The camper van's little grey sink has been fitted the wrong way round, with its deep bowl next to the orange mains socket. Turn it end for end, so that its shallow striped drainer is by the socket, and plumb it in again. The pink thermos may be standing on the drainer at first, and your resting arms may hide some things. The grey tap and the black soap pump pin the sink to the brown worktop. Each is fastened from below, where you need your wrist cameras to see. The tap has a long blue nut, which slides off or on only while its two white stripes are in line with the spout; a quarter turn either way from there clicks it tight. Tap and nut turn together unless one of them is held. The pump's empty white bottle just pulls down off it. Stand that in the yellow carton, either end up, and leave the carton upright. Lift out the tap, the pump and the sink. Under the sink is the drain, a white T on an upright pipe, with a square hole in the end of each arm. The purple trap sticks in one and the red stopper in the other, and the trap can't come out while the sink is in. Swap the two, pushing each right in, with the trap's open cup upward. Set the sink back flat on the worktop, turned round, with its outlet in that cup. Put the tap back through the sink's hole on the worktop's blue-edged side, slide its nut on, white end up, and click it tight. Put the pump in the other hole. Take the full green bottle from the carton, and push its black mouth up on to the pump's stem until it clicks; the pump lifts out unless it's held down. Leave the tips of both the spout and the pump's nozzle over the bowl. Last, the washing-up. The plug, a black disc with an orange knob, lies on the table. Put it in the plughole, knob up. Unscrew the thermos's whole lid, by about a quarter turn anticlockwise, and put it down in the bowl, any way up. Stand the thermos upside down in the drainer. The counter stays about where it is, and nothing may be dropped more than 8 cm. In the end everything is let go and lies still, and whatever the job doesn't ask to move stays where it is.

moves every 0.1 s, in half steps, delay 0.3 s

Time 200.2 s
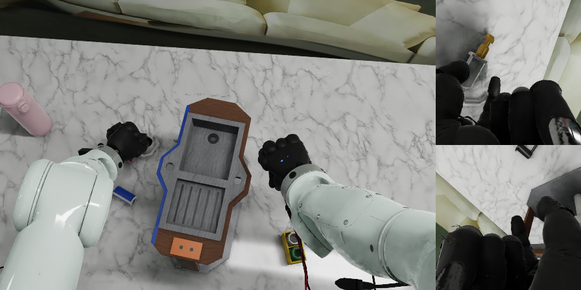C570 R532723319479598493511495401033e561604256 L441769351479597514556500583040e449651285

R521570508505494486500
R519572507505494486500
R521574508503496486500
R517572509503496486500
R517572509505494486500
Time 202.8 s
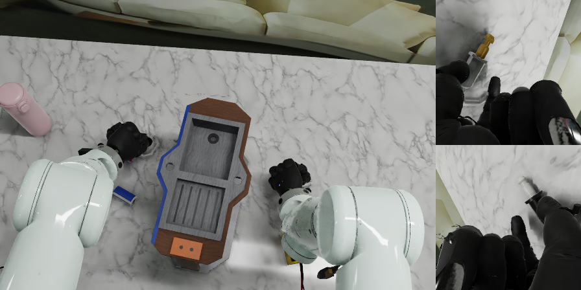C570 R547770327517599504521500402033e547647277 L441769351479597514554500584040e449651285

R496512498 L504512498
R498512500 L500514500
R498514500 L498516500500498500500
R498514498 L498516500
R500512498e486512501 L500516500
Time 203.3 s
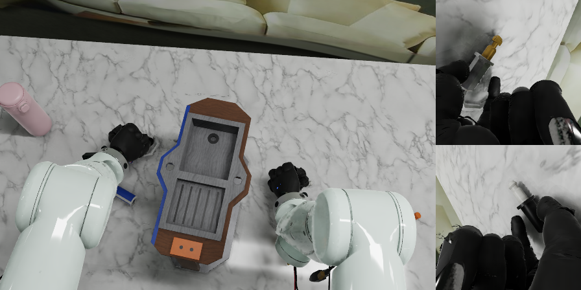C570 R547774326518598504517501402033e547651277 L442773350479597512549499587040e449654285

R500508500500502500466e486506501 L500512498500498498460
R498504500500500500466 L500504498500498498460
R500502500500500500489 L500500500502500500485
R500502498500500500489 L500500500500500500485
R500502498500500500489 L500502500500500500485
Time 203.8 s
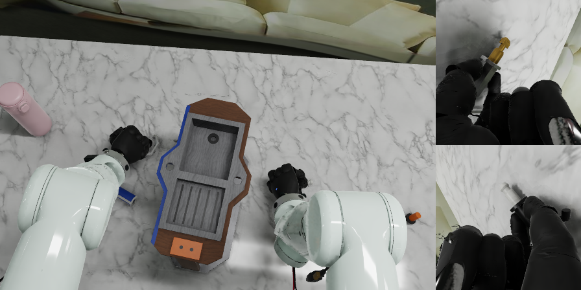C570 R546776326518598504517501401014e545652278 L442775350480597512547499588018e448656285

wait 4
R498472498498500504490 L502470498498500498490
R498444496 L502440496498500496490
R490422501502504520490 L513420493493500483490
R480422498503506534490 L525420484487500469490
R479424494503510538490 L523420482485498465490
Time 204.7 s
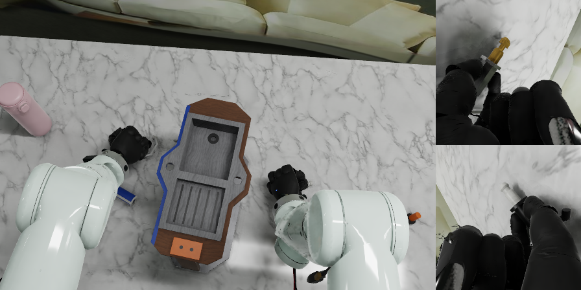C570 R546772325517599503517500401014e548648277 L442771349481598511547500588018e447651285

R477424494503508538490 L521420482483498465490
R475426494503508538490 L523420484483498463490
R475426494503508538490 L521422484485498463490
R473426494501508540490 L521422482485498465490
R475424494501506540490 L521422482483498465490
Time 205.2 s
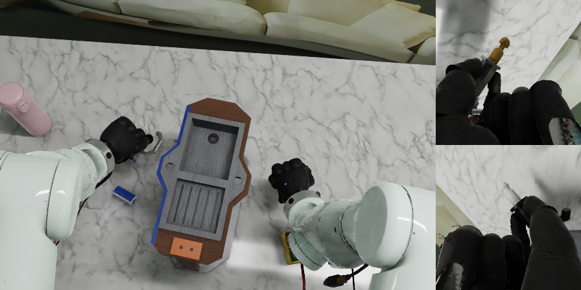C570 R541755322485599504510506401014e561633273 L448753343510599495547499588018e441634284

R477422494503506538490 L523418482483498465490
R477420494503508538490 L523416482485498465490
R477420494503508538490 L523414482485498465490e448458476
R475418494503508538490 L523414482483498463490e448462474
R477420492503508538490 L525414482483498463490
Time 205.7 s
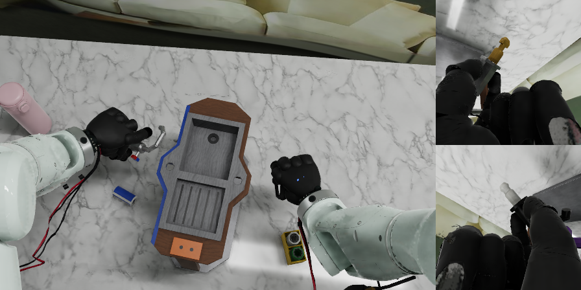C570 R535737319453588506502507400014e575624263 L454735337540589480546499589018e431622280

R477418492503506540490 L525416482485498463490
R477420492503506540490 L526418480485500465490
R477422494503508538490 L526420478483500465490
R475426492501508538490 L528424478483500463490
R471428492503506538490 L528430478483498463490
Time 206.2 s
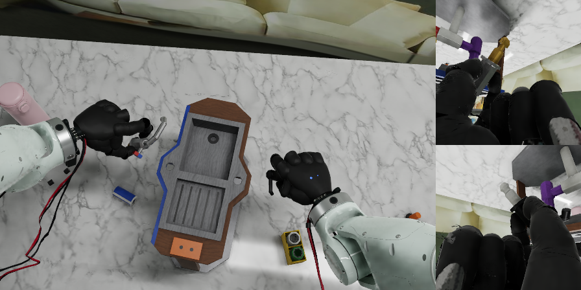C570 R528719316426567510493508401014e587619253 L461715331565568467546499589018e421615274

R469434492503506538490 L532442475483498463490
R465440491503506540490 L536450473483498463490
R459452491503506540490 L538470471481500465490
R457466491501506538490 L540486471481500465490e456534505
R471482494500502522490 L526496480488500479490e460530501
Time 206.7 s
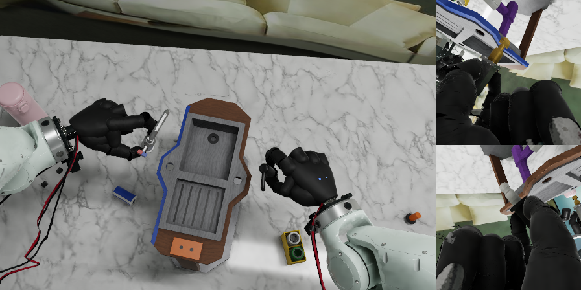C570 R522703314409539516485505401014e595620245 L468700324583538459545499589018e413614271

R472490496499502518490 L513508489493498487490
R468492499502502522490 L510516495497498492490
R465496495502502522490 L508522495498500494490
R478498498501502516490 L506514498e480526504
R488506499501500508490 L504506500e478516498
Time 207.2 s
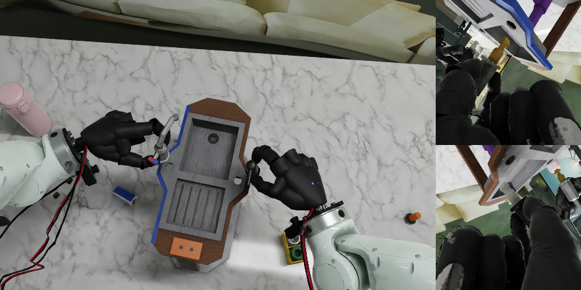C570 R513698313403516520480501402014e597627247 L474700320588520456545500589018e407619272

R494512502
R496512500 L500496502
R496510500
R496512502500500502490
R496510502e508522499 Le481508493
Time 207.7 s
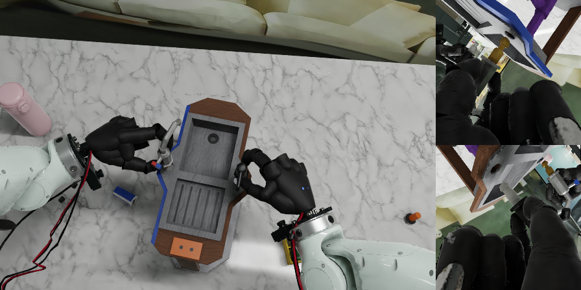C570 R510700312403510520479500402014e596633251 L475702319588518456545500589018e404623273

R498504500e510516495 Le481508493
L500496502
R500496502
R500496504
R500496504
